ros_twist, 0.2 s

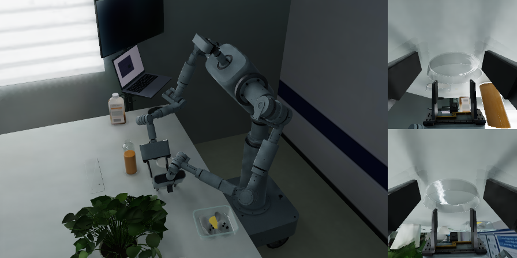R 576 13 29, 0 56 -83, -100 0 0, 88. L 573 119 26, 0 -55 -83, 100 -1 1, 88. Base. Head 0 60. Camera 919 1518 1373, -28 -78 -56, -94 34 0

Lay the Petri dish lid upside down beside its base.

right_twist: {linear: {x: -0.009, y: -0.026, z: 0.046}, angular: {x: 0.00, y: 0.01, z: 0.00}}
right_gripper: {position: 0.088}
left_twist: {linear: {x: -0.004, y: 0.018, z: 0.051}, angular: {x: -0.01, y: 0.02, z: -0.01}}
left_gripper: {position: 0.088}
cmd_vel: {linear: {x: 0.000, y: 0.000}, angular: {z: 0.00}}
head: {pan: 0.00, tilt: 0.00}
